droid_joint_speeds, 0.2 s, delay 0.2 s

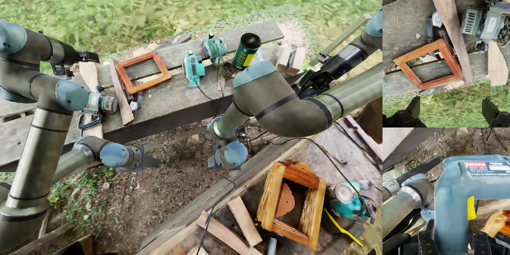R joints 26 -84 75 -38 -99 -232, 222 -552 391, -44 54 -72, -25 -84 -48, 48. L joints 72 -126 111 -105 -82 -15, 380 360 433, 50 -1 -86, 0 100 -1, 87. Camera -85 -76 989, 28 -1 -96, -1 -100 0

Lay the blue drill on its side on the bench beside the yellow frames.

[-0.09, 0.09, -0.11, 0.01, 0.01, 0.00, 0.91, 0.00, 0.00, 0.00, 0.00, 0.00, 0.00, 0.00]
